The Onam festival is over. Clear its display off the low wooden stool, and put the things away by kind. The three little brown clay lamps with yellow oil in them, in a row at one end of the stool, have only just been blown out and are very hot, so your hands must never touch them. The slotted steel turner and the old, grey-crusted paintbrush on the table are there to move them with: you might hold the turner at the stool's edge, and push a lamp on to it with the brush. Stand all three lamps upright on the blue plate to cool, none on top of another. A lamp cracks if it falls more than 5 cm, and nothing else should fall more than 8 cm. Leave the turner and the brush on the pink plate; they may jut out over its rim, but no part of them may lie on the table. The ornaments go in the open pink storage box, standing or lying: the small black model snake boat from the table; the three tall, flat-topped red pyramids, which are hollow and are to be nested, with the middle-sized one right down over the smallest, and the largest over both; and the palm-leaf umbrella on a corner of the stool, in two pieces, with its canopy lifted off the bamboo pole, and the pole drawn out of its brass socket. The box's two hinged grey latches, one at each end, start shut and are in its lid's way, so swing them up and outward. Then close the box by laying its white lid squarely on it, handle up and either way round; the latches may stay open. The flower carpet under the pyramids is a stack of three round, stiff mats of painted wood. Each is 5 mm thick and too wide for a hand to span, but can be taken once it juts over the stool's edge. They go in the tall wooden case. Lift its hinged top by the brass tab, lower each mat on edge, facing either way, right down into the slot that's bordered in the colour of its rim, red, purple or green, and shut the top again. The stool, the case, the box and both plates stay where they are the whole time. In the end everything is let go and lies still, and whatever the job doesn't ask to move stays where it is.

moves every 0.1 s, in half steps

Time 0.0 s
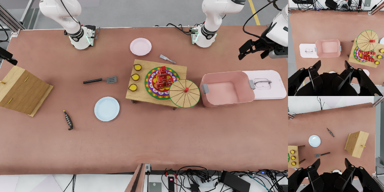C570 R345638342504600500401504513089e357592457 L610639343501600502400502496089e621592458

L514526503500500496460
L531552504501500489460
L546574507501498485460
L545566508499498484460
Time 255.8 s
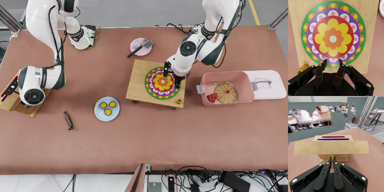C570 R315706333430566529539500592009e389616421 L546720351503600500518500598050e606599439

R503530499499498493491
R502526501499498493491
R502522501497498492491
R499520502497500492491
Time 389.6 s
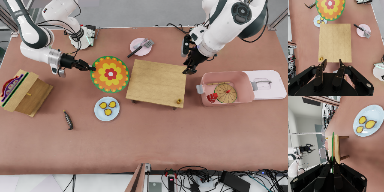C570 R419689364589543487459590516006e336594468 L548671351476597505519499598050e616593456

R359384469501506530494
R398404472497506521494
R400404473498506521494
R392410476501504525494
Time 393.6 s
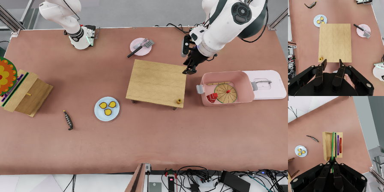C570 R291649343505600503408503539006e353599436 L548671351476597505519499598050e616593456

R488508505492498507494
R488494505492498507494
R488490505490500506494
R487488505489500508494e489482546
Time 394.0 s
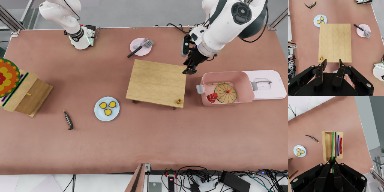C570 R291653343505600504408503539006e353599437 L548671351476597505519499598050e616593456

R487488505491500509494
R489490504491500509494
R491490500492500507494
R492486498492502507494
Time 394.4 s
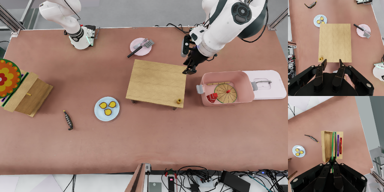C570 R291656343505600504408503538006e353598439 L548671351476597505519499598050e616593456

R490480497491502509494
R490476497489502508494
R490474497489500508494
R489474499489500508494
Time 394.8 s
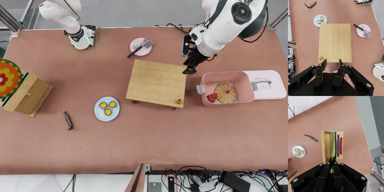C570 R291657343505600503408503538006e353598439 L548671351476597505519499598050e616593456

R489474499491500509494
R493474501493500505494
R497478501495500502494
R496486503
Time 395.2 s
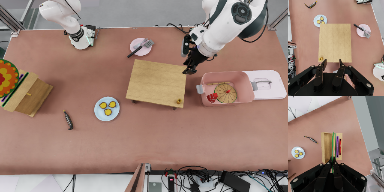C570 R290654343502600500408502538006e352597442 L548671351476597505519499598050e616593456

R495494502
hold
R499504497
R499504497
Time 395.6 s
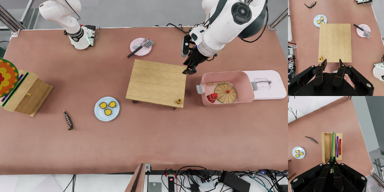C570 R290653344502600499408503538006e352596443 L548671351476597505519499598050e616593456

R497502496
R495502497
R495502497
R495502497
R495502497
R495502497
R495502497
R495500497
R495500497
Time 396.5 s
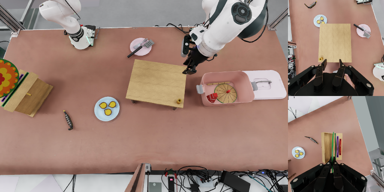C570 R290654343502600500408502538006e352596443 L548671351476597505519499598050e616593456

R494498499
R496496500
R496494498
R498494499
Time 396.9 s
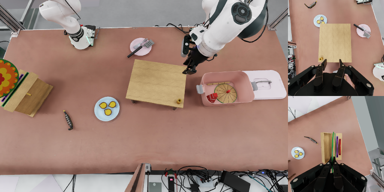C570 R289654343502600500408502539006e352596443 L548671351476597505519499598050e616593456

R499494497
R500498500
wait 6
R504502500
R503502499
R504504497
R504506497
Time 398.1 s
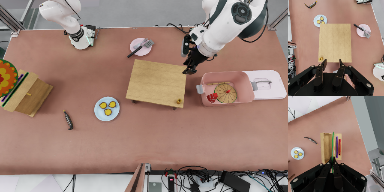C570 R289654343501600500408501539006e352597442 L548671351476597505519499598050e616593456

R504506497
R504504497
R504504497
R504502497
R504502497
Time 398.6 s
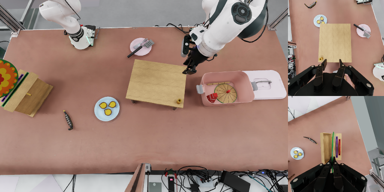C570 R289654343501600500408501539006e352597442 L548671351476597505519499598050e616593456

R504502497
hold
hold
hold
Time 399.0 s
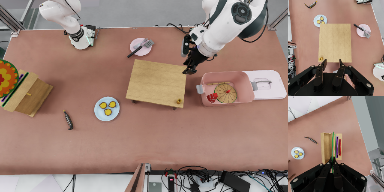C570 R289654343502600500408502538006e352597442 L548671351476597505519499598050e616593456

hold
R500504500
R500506500
R500510500
R503514499
R502516501
R502518501
R502520501
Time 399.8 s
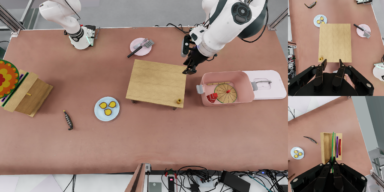C570 R289655343502600501408501538006e353597441 L548671351476597505519499598050e616593456

R501522498
R501522498
R500522496
R502522496
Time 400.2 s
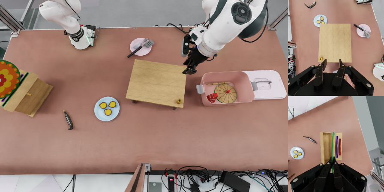C570 R289657343502600501408501539006e353597441 L548671351476597505519499598050e616593456

R502522496
R502524496
R502524496
R504518497
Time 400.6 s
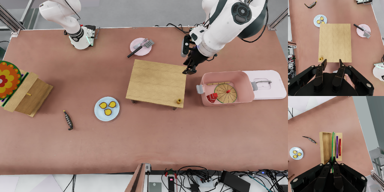C570 R289659343502600501408501539006e353597441 L548671351476597505519499598050e616593456

R504514495
R504510495
R504508495
R504508495
R504508495
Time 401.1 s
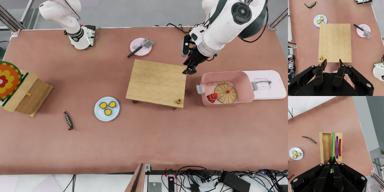C570 R289660343502600501408501539006e353597441 L548671351476597505519499598050e616593456

R505508498
R506504501
R505500504
R504496506
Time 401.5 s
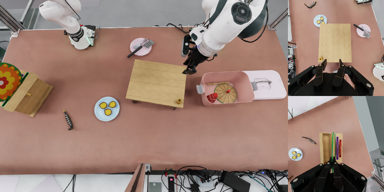C570 R289662342501600500408501538006e353597441 L548671351476597505519499598050e616593456

R504494506
R504494506
R504494506
R504496506
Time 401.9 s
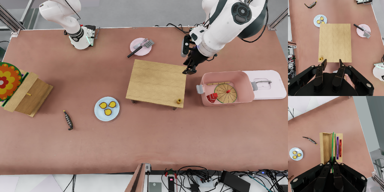C570 R289661342502600500408502538006e352597442 L548671351476597505519499598050e616593456

R503498504
hold
hold
hold
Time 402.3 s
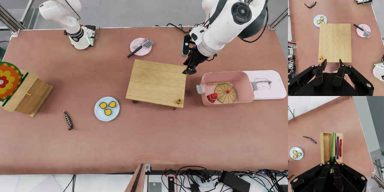C570 R290661343502600499407502538006e352596443 L548671351476597505519499598050e616593456

hold
hold
R496522498
R496544498
